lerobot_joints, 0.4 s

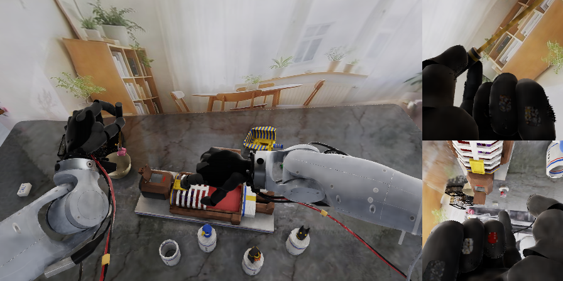R joints -31 -44 1 -94 -43 -23 -17, 396 21 180, -31 53 -79, -62 -74 -26, 37, tips -20 -127 218, -5 -166 203, -6 -114 116, 1 -118 100, 4 -112 83. L joints 73 -40 -45 -104 -1 22 53, 546 209 299, 65 -75 -8, 75 63 19, 12, tips -6 158 190, 0 165 181, -14 134 98, -5 130 90, 3 129 80. Camera 93 -19 711, 66 1 -75, -1 -100 -2
{"right_j1.pos": -30.9, "right_j2.pos": -43.8, "right_j3.pos": 1.4, "right_j4.pos": -93.8, "right_j5.pos": -43.1, "right_j6.pos": -22.5, "right_j7.pos": -17.0, "right_grip.pos": 39, "right_thumb_x.pos": -20.1, "right_thumb_y.pos": -127.4, "right_thumb_z.pos": 217.5, "right_index_x.pos": -5.4, "right_index_y.pos": -166.4, "right_index_z.pos": 202.5, "right_middle_x.pos": -6.0, "right_middle_y.pos": -114.4, "right_middle_z.pos": 115.8, "right_ring_x.pos": 1.1, "right_ring_y.pos": -117.7, "right_ring_z.pos": 99.8, "right_little_x.pos": 4.0, "right_little_y.pos": -112.4, "right_little_z.pos": 83.0, "left_j1.pos": 73.2, "left_j2.pos": -40.0, "left_j3.pos": -45.1, "left_j4.pos": -104.0, "left_j5.pos": -1.1, "left_j6.pos": 22.1, "left_j7.pos": 53.5, "left_grip.pos": 13, "left_thumb_x.pos": -6.2, "left_thumb_y.pos": 157.9, "left_thumb_z.pos": 190.0, "left_index_x.pos": -0.1, "left_index_y.pos": 165.4, "left_index_z.pos": 181.2, "left_middle_x.pos": -13.6, "left_middle_y.pos": 134.2, "left_middle_z.pos": 98.0, "left_ring_x.pos": -4.9, "left_ring_y.pos": 129.6, "left_ring_z.pos": 90.4, "left_little_x.pos": 3.1, "left_little_y.pos": 128.5, "left_little_z.pos": 80.1}

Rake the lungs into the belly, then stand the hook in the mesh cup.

{"right_j1.pos": -30.9, "right_j2.pos": -43.8, "right_j3.pos": 1.4, "right_j4.pos": -93.8, "right_j5.pos": -43.1, "right_j6.pos": -22.5, "right_j7.pos": -17.0, "right_grip.pos": 41, "right_thumb_x.pos": -20.1, "right_thumb_y.pos": -127.4, "right_thumb_z.pos": 217.5, "right_index_x.pos": -5.0, "right_index_y.pos": -165.6, "right_index_z.pos": 202.1, "right_middle_x.pos": -5.9, "right_middle_y.pos": -114.4, "right_middle_z.pos": 116.0, "right_ring_x.pos": 1.0, "right_ring_y.pos": -117.7, "right_ring_z.pos": 99.8, "right_little_x.pos": 3.9, "right_little_y.pos": -112.5, "right_little_z.pos": 82.9, "left_j1.pos": 73.7, "left_j2.pos": -41.3, "left_j3.pos": -47.1, "left_j4.pos": -94.9, "left_j5.pos": 0.5, "left_j6.pos": 14.5, "left_j7.pos": 51.6, "left_grip.pos": 0, "left_thumb_x.pos": -6.6, "left_thumb_y.pos": 157.9, "left_thumb_z.pos": 190.1, "left_index_x.pos": -0.2, "left_index_y.pos": 165.7, "left_index_z.pos": 181.4, "left_middle_x.pos": -13.5, "left_middle_y.pos": 134.2, "left_middle_z.pos": 98.1, "left_ring_x.pos": -4.9, "left_ring_y.pos": 129.6, "left_ring_z.pos": 90.4, "left_little_x.pos": 3.1, "left_little_y.pos": 128.5, "left_little_z.pos": 80.1}
